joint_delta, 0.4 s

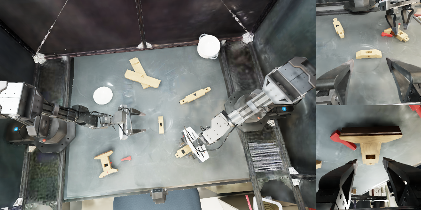R joints 27 4 42 174 -23 8, -159 -135 31, -12 34 -93, -92 -40 -2, 47. L joints -3 12 57 -2 -48 2, -18 36 78, -4 -94 -34, -100 4 0, 63. Camera -222 -22 923, 31 -2 -95, -10 -99 -2

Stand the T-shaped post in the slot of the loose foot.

R499531490497512503499
